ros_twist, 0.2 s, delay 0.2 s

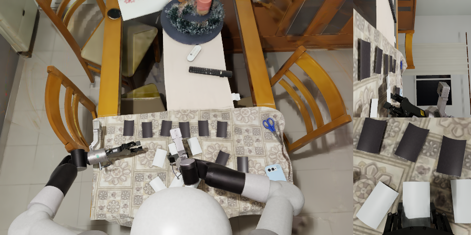R 400 3 34, 50 18 -84, 29 -96 -4, 47. L 412 166 112, 25 -97 -1, 1 0 100, 69. Camera 75 1 1243, 38 0 -92, 0 -100 0

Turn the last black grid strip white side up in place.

right_twist: {linear: {x: 0.004, y: 0.001, z: -0.021}, angular: {x: 0.00, y: 0.00, z: 0.00}}
right_gripper: {position: 0.045}
left_twist: {linear: {x: 0.000, y: 0.000, z: 0.000}, angular: {x: 0.00, y: 0.00, z: 0.00}}
left_gripper: {position: 0.069}
